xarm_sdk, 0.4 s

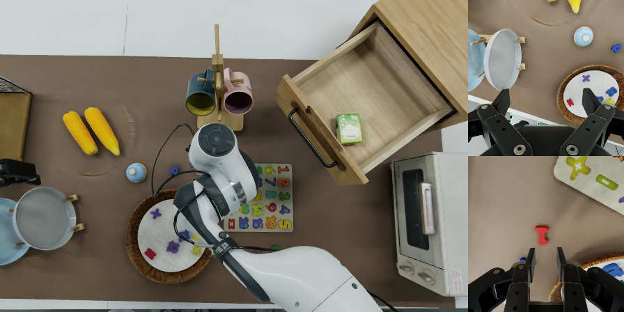R 554 94 70, -8 23 -97, -91 -42 -2, 30. L 489 418 355, -10 1 -100, 35 -94 -4, 87. Camera 481 -15 859, 15 0 -99, 1 -100 0
right.set_servo_cartesian([553.7, 93.8, 69.9, -178.8, 13.9, -65.0])
right.set_gripper_position(293)
left.set_servo_cartesian([488.7, 417.6, 354.6, -177.7, 5.2, 20.7])
left.set_gripper_position(844)

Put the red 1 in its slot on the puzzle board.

right.set_servo_cartesian([551.0, 109.3, 73.4, -180.2, 15.0, -64.9])
right.set_gripper_position(291)
left.set_gripper_position(850)
